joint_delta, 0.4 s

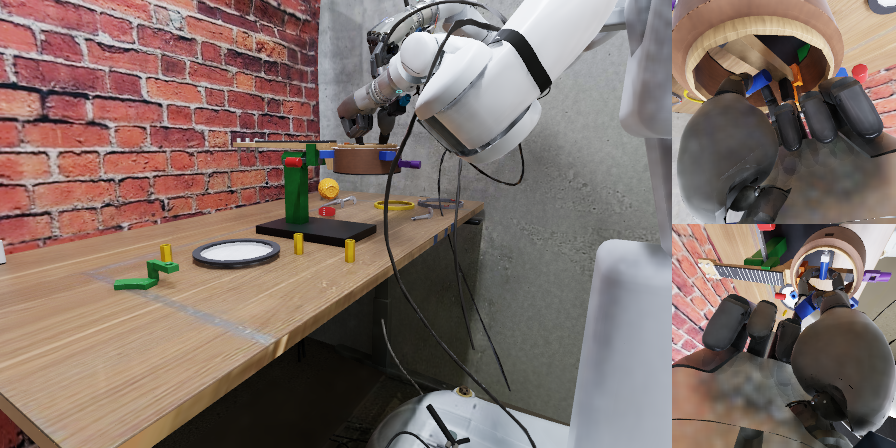R joints -2 -66 -36 -134 -5 11 55, 431 -40 375, 23 -2 -97, -64 -75 -14, 18, tips -61 -149 227, -60 -178 227, -30 -140 134, -6 -137 139, 10 -146 127. L joints 35 44 53 -147 64 55 -49, 447 2 215, 8 -27 -96, 100 8 6, 13, tips -55 159 215, -55 182 216, -28 153 120, -7 157 116, 12 161 110. Camera 28 820 242, 52 -83 -22, -85 -53 0

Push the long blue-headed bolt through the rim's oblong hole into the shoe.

R500500500500500500500482t500500500i500500500m500500500 L487478521513524508484487t500500500i500500500m500500500r500500500
